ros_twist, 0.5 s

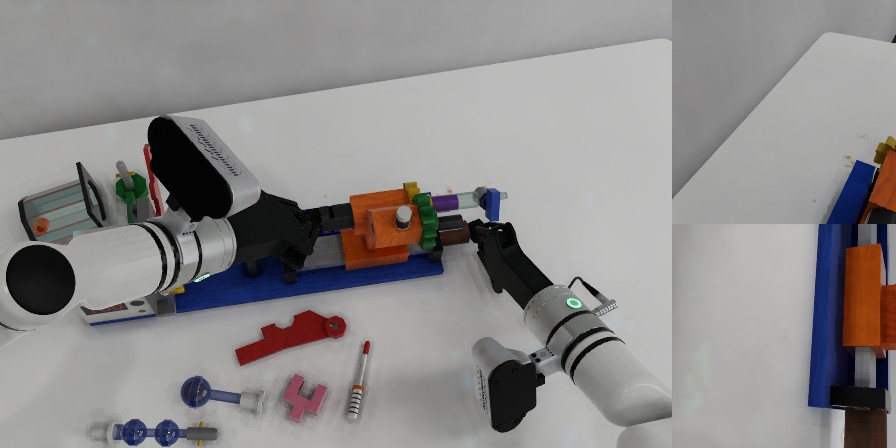R 462 -158 29, 87 24 -42, 40 12 91, 0. L 463 24 104, 39 -67 -63, -86 -50 0, 0. Camera 110 55 785, 45 -7 -89, -15 -99 0

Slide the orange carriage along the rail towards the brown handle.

right_twist: {linear: {x: 0.000, y: 0.000, z: 0.000}, angular: {x: 0.00, y: 0.00, z: 0.00}}
right_gripper: {position: 0.000}
left_twist: {linear: {x: 0.000, y: -0.024, z: 0.000}, angular: {x: 0.00, y: 0.00, z: 0.00}}
left_gripper: {position: 0.000}
